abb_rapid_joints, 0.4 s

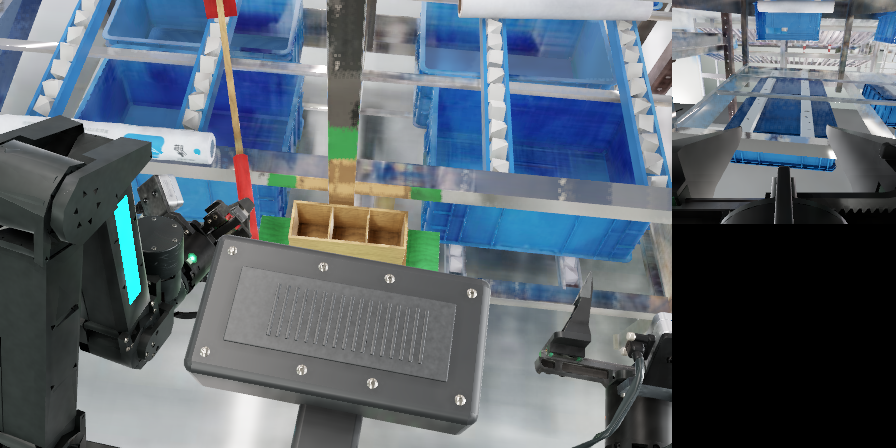R joints 1 3 0 0 1 -3, 247 -257 185, 100 -1 -7, 1 100 -4, 86. L joints -8 130 17 83 4 -51, 356 181 -32, 85 -21 -48, -24 65 -72, 43. Camera 6 -24 767, 41 8 -91, 19 -98 0
T_ROB_R: MoveAbsJ [1.0,3.3,-0.5,0.2,1.3,-3.3], vmax, fine, tool0;
T_ROB_R: g_MoveTo 86.0;
T_ROB_L: MoveAbsJ [-8.2,129.8,17.5,83.1,3.8,-51.4], vmax, fine, tool0;
T_ROB_L: g_MoveTo 43.4;

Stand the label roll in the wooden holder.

T_ROB_L: MoveAbsJ [-4.2,111.4,14.1,62.2,8.6,-31.7], vmax, fine, tool0;
T_ROB_L: g_MoveTo 44.3;
